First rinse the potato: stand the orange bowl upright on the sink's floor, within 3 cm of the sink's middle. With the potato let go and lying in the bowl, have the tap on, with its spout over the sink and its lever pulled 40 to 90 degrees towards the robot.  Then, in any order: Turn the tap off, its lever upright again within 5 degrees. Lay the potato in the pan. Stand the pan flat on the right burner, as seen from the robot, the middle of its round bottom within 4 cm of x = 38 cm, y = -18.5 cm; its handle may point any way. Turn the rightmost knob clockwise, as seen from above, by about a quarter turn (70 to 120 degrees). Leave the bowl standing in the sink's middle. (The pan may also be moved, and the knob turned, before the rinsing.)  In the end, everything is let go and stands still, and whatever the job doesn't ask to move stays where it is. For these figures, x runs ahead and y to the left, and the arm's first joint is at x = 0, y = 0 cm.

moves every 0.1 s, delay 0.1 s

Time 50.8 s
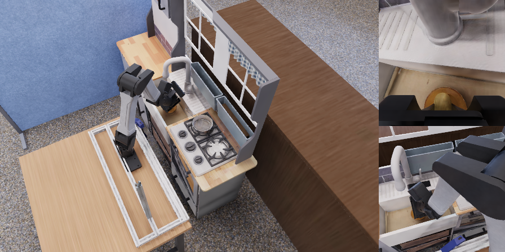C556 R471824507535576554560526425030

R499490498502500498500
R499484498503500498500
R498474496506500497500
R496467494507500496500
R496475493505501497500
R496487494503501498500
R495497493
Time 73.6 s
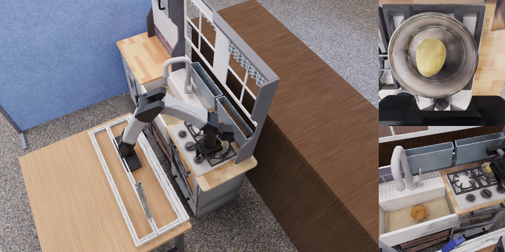C556 R511797412501600500547499412029

R498501500501500501491
R499501500501500500491
R499501500501500500495
R498501500500500501494
R498500500500500501493
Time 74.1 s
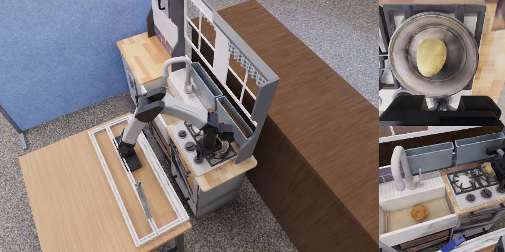C556 R511797413501600501548500412008

R499500499500500500495
R500500497499500500495
R499500497499500500495
R499500498499500500495
R499500498500524500505
R499500498500548500500
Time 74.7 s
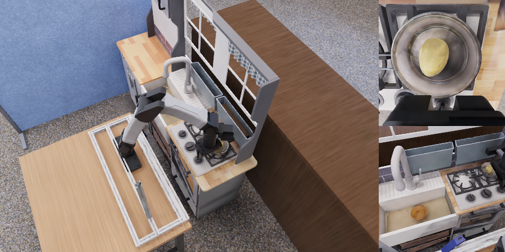C556 R511797413501600501546500411007

R500500499500568500500
R501501500501578500500
R501500500501583500500
R500500500502585501500
R500501501502586501500
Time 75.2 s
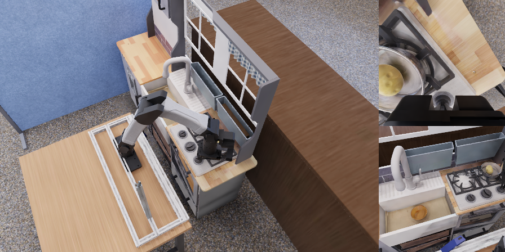C556 R511796412502600500461501408006

R500500501502586501500
R499500502501562501500
R500500502501538501500
R500500502500520501500
R500500502500511500500
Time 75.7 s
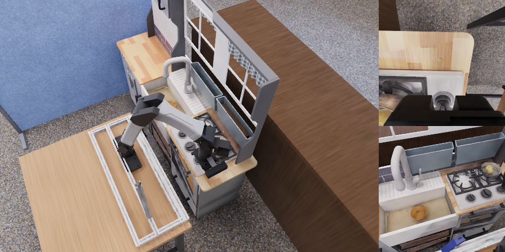C556 R511797412501600500411500454006

R499500502500507500500
R499500502501505500500
R499500502501503500500
R499500502
R499500502
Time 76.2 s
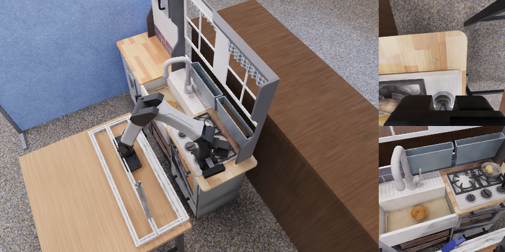C556 R511797412500600499408500460006

hold
hold
hold
R499500500500499500514
R499500500500499500509
R500500501500499500505
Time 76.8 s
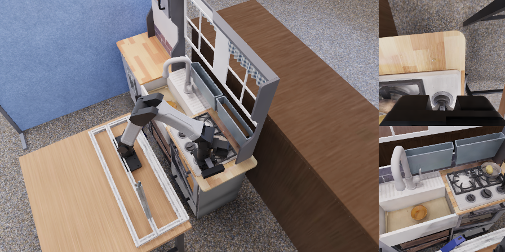C556 R509796411499600499408499461019

R504500503
R502500502
R502500501
R502500501
R502497501500500499500
R502494501
R502489501499500496500
R504483501499500494500
R502472500498500490509
R501461498497501486508
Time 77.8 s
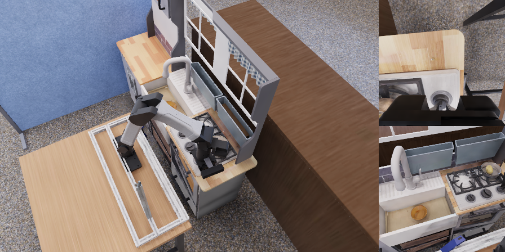C556 R509795412501600499408501460019

R499447495496502482522
R498440492495503479517
R499455493496503485508
R500474494498502491500
R500491494499502497500
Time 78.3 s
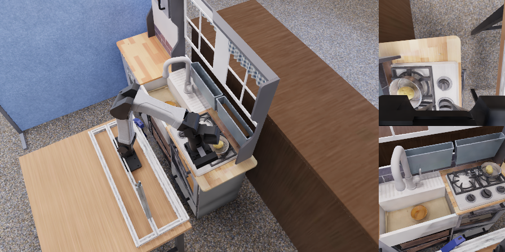C556 R508779412520598495410517460040

R500495494
R500495494
R500494494
R500494495
R500494497
R501494498
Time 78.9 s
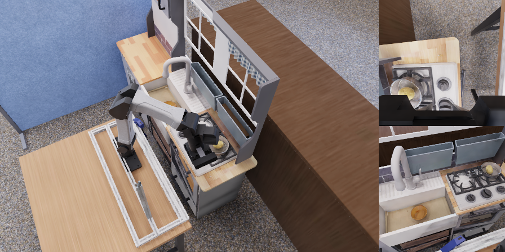C556 R508779411520598495409517461040

R501495499
R501497499
R501498499
R501498499
hold
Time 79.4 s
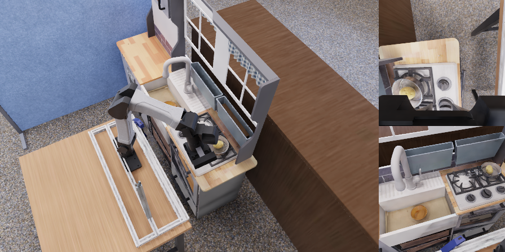C556 R508778411521598494409517461040

hold
hold
hold
hold
hold
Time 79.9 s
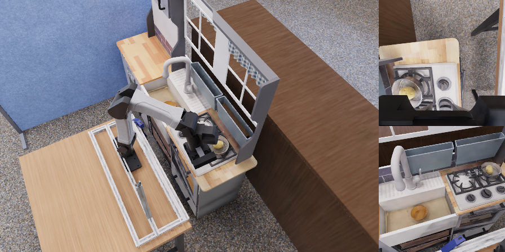C556 R508778411521598494409517461040

hold
hold
hold
hold
hold
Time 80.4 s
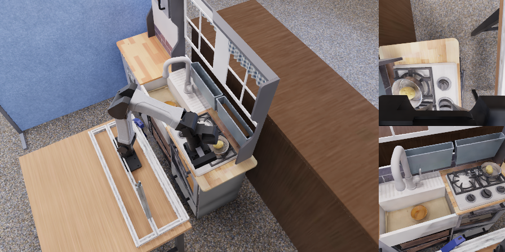C556 R508778411521598494409517461040

done
